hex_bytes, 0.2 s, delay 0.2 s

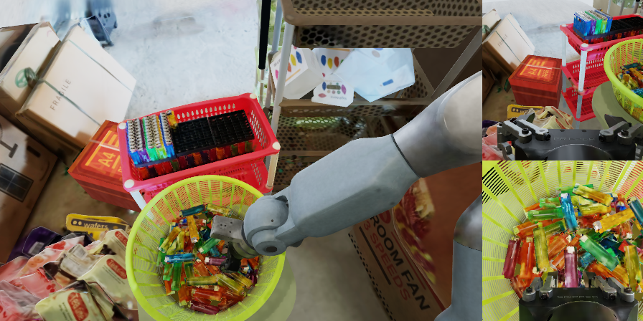R -49 780 215, -34 94 5, 12 -1 99, 38. L -418 658 39, 4 59 81, 100 2 -7, 104. Camera 1378, 0 83 56, 100 0 0

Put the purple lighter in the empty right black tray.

7FC7FE84980B8007EDAAB800800800800800800000
